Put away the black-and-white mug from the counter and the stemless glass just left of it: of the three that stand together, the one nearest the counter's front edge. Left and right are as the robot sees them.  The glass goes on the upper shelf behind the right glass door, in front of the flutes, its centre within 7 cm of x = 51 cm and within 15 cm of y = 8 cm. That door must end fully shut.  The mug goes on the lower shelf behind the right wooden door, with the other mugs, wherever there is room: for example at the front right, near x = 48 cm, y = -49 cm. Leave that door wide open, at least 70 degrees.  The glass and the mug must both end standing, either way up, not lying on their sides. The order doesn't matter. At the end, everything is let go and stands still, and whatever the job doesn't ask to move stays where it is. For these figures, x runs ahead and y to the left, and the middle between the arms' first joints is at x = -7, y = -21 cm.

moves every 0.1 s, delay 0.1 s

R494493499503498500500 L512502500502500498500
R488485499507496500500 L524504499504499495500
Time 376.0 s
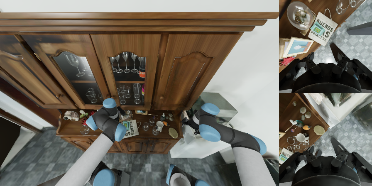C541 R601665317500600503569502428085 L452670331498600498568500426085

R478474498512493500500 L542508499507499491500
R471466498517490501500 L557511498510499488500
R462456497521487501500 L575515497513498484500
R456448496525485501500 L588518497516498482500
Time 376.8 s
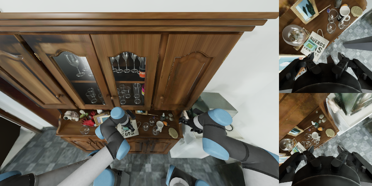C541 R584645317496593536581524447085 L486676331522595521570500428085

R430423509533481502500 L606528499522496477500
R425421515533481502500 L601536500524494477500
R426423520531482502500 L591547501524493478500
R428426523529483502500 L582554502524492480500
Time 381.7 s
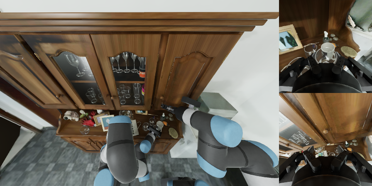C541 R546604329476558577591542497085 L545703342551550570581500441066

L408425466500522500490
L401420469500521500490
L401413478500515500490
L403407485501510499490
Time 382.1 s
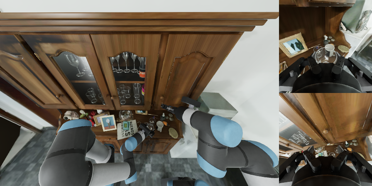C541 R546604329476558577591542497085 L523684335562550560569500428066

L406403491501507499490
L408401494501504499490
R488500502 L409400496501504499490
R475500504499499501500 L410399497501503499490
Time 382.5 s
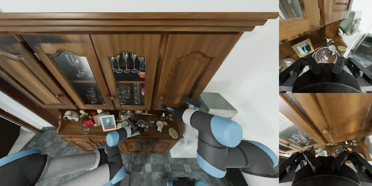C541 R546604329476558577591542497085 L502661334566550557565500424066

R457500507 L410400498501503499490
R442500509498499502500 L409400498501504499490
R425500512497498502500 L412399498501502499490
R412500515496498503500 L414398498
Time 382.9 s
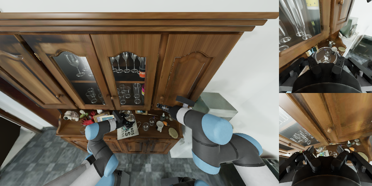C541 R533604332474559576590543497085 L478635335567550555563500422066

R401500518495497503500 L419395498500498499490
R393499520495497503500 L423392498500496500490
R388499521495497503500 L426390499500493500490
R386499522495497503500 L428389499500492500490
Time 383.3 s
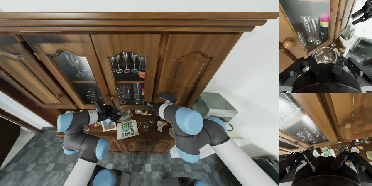C541 R509604337471562573589545498085 L459610335566550556565500424066

R385499522495497503500 L429388499500491500490
R385499523495498503500 L430389499500491500490
R389499522495498503500 L434393499501491500490
R393499522495498503500 L437398500501492500490
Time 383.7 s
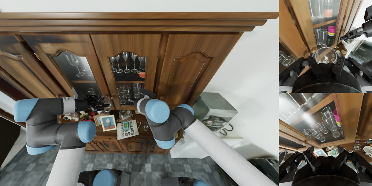C541 R486603342468564570588547498085 L444587335562550560570500428066

R403499520495498503500 L444409500501493500490
R412499518495498502500 L449418500500494500490
R427499515496498502500 L458432500500495500490
R438499513497498501500 L464442500500496500490
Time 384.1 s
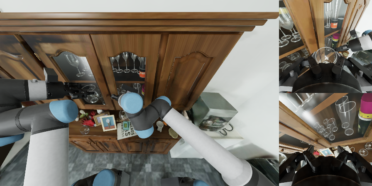C541 R463602348465565567587549497085 L431565336558550564574500433066

R457500509 L475460500500497500490
R472501506 L484474500
R484501503 L491486500
R492502502 L496493501
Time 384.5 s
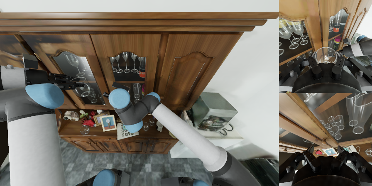C541 R454602350464566566587550498085 L425556336557550565576500434066

R496502501 L498496501
R498502500 L499498501
hold
hold
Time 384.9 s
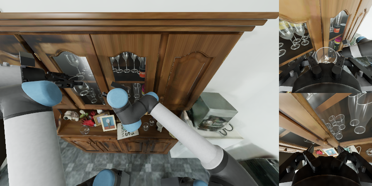C541 R452602350464566565587550498085 L425555336556550565576500435066

hold
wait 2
R498505504500500500460
R495511508500500500460
R492516514500500500460
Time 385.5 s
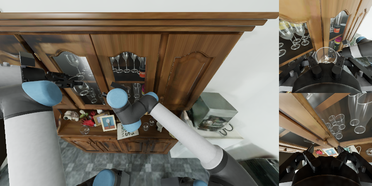C541 R452603350464566565587550498085 L425555336557550565576500435066

R489521518
R488523520500500500468
R488522520500500500483
R490520518500500500493
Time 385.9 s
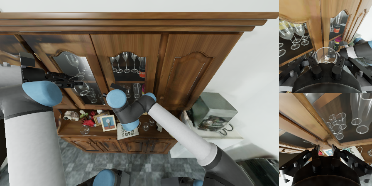C541 R450607354464566565587550498045 L425555336557550565576500435066

R491517516500500500493
R494512513500500500490
R496508509500500500490
R498505507500500500486
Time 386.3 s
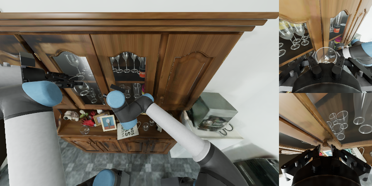C541 R448611357464567565587550497038 L425555336557550565576500435066

R499502505500500500486
R500500504500500500489
R500499503500500501490
R500499502500500501489
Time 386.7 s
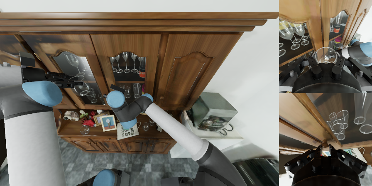C541 R447612358464567565587550497022 L425555336557550565576500435066

R500499501500500500490
R501499501500500500480
R502499501500500500480
R502499501500500500480
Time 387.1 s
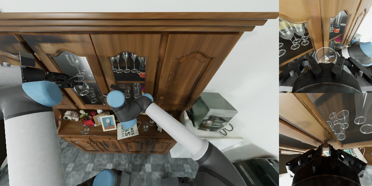C541 R447612358464567565587550498020 L425555336557550565576500435066

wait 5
R502499501
hold
R501500495500499500490
R501500489500496500490
R503500479500493500490
R504500470500490500490
R507500459500486500490
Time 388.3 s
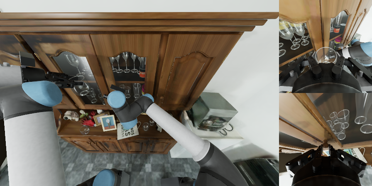C541 R447612355461567564587550501020 L425555336557550565576500435066

R509500451500483500490
R514500442501479500490
R518500436501476500490
R523500431501474500490
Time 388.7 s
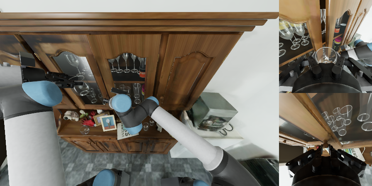C541 R450612342451566556585550515020 L425555336557550565576500435066

R527500429500473500490
R531500429500472500490
R535500430500472501490
R539500431500472501490
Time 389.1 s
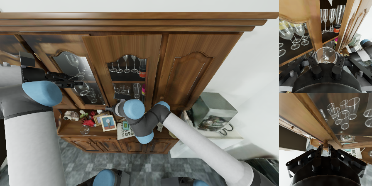C541 R457611326440566544580550534020 L425555336557550565576500435066

R542500433500472501490
R546500436500472501490 L510499503501499499490
R549500438500472501490 L521499507
R552499442500472501490 L535498511501497499490
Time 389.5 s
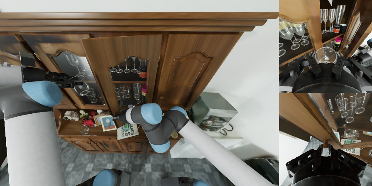C541 R466611313432566531571550549020 L426555336556550566576500435066

R554499445500473501490 L547498515502497498490
R555499450500474501490 L562498518501496499490
R555498454500475502490 L573498520501496498490
R555498459500476502490 L582499526501495499490
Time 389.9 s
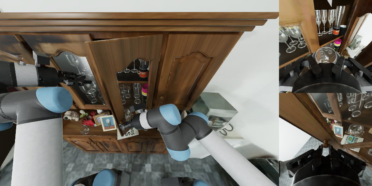C541 R479611301427566515559550564020 L438555340555550567578500437066

R554498463500477502490 L589501532501495500490
R552498468500478501490 L586503545500494500490
R549498472500480501490 L582505556500493500490
R544499479500482500490 L569505570500492500490
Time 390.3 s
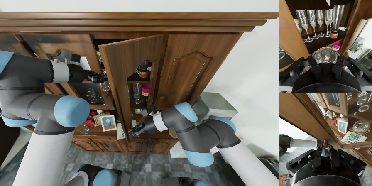C541 R492611293425566501545550574020 L458556349552550569580500440066

R540500484500484500490 L557506581500492500490
R529500489500489500490 L543506586500492500490
R519500492500493500490 L532505587500492500490
R511500495500496500490 L525503581500493500490
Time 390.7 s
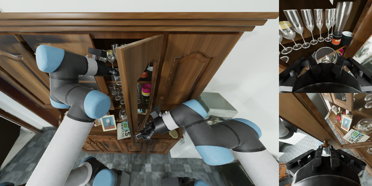C541 R501611289425566492536550579020 L472558370546550573584500446066

R505500497 L521500574500493500490
R502500498 L517500564500494500490
L515500555501495500490
L510505539501497500490
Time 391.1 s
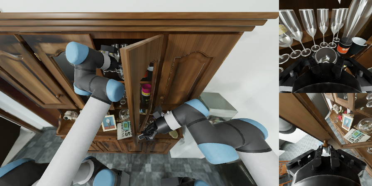C541 R502611289426566491535550579020 L477558385543551575587500450066

L507510526
L504511515
L501510508
L500509504
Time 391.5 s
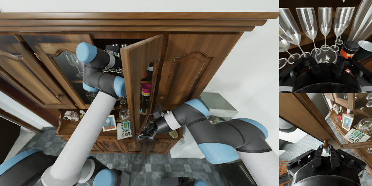C541 R502611289426566491535550579020 L479560391542550576587500451066

L499508502
L499506501
L499505501
L499505501
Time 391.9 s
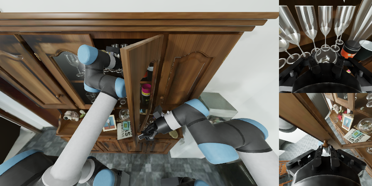C541 R502611289426566491535550579020 L479561391542549576587500451066

L500505501
L500505501
L500505501
L500505501
L499505501
L500504501499499501520
L500504501499499501520
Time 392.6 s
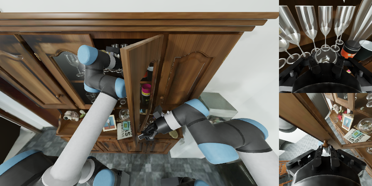C541 R502611289426566491535550579020 L479561391542549576587500451066

L500503501499499501520
L500502501499500500520
L497501493499500500517
L494499486
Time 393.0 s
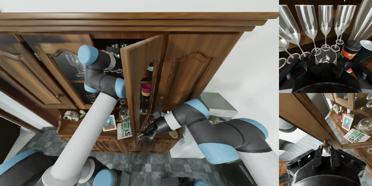C541 R502611289426566491535550579020 L479561391542550576588500452085

L488497474
L483496463
L480496448
L478496437
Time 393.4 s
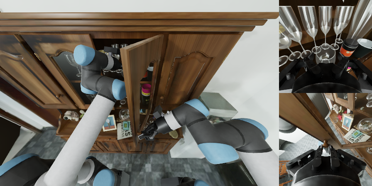C541 R502611289426566491535550579020 L475560383542550576588500452085

R494500500500502500490 L483498420500503500500
R487500502500505500490 L490501407500505500500
R477499505500508500490 L488501389500508499500
R469499508500511501490 L484502375501509498500
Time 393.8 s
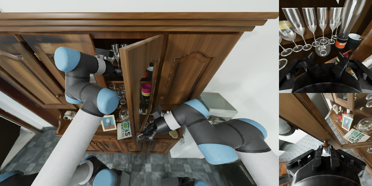C541 R499611290426566494538550578020 L471559362545549575586500449085

R461498512500514501490 L454511394500511498500
R455498515500517502490 L427521419499511498500
R464498511500514501490 L431521449499509499500
R461498515500515502490 L418522462498509500500
